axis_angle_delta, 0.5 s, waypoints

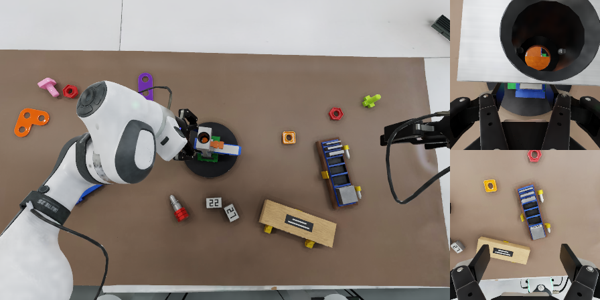R 544 -358 333, 0 1 -100, -8 -100 -1, 88. L 591 76 103, -3 -43 -90, -100 9 -1, 60. Camera 459 9 765, 16 -2 -99, 0 -100 2

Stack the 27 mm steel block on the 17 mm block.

left position: -6.9 2.5 4.3; rotation: 0.28 0.19 0.94 22.2; gripper: 6.0
